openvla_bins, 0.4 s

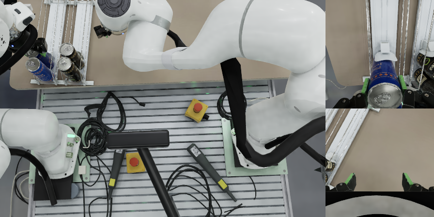R -151 -268 881, -16 -12 98, 91 -41 10, 80. L -460 -197 946, 0 23 97, 100 -4 1, 52. Camera 992, 1 -23 -97

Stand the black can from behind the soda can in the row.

128 128 128 128 128 128 235 128 122 109 128 128 128 36
